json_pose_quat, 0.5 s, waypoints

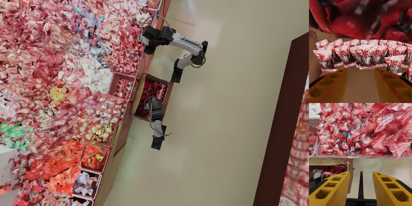R 276 -302 260, 49 2 -87, 3 -100 0, 40. L 95 82 -183, -3 4 -100, -2 -100 -4, 46. Camera 95 114 1182, 2 -7 -100, -96 -29 0
{"right": {"position": [0.276, -0.302, 0.260], "rotation": [0.005, -0.967, -0.012, -0.253], "gripper": 0.040}, "left": {"position": [0.095, 0.082, -0.183], "rotation": [0.018, -1.000, 0.008, 0.014], "gripper": 0.046}}

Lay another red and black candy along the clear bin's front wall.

{"right": {"position": [0.277, -0.302, 0.260], "rotation": [0.005, -0.967, -0.013, -0.253]}, "left": {"position": [0.103, 0.073, -0.186], "rotation": [0.007, -1.000, -0.002, 0.005]}}
